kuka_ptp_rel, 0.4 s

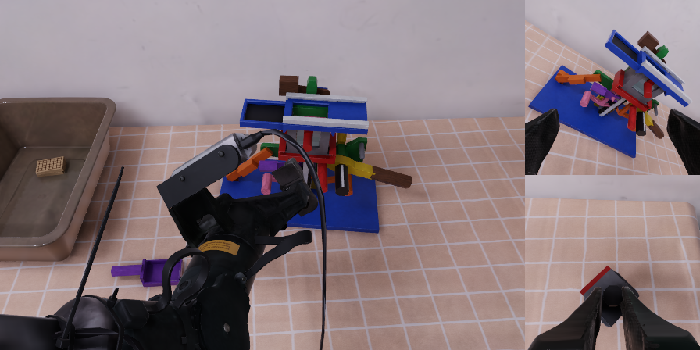R joints -26 117 -76 53 24 -73, 484 -468 67, 64 2 -77, 4 -100 0, 16. L joints -57 98 -44 -66 -47 -1, 346 33 164, 92 -20 -33, 4 -81 59, 100. Camera 14 18 543, 68 2 -73, -1 -100 -3

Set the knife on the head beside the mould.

R: PTP_REL {A1 10.83, A2 -5.25, A3 -2.69, A4 -8.82, A5 6.25, A6 10.09}
R: GRIP(0.0)
L: PTP_REL {A1 -0.71, A2 1.60, A3 3.06, A4 6.06, A5 -4.53, A6 -8.23}
L: GRIP(100.3)
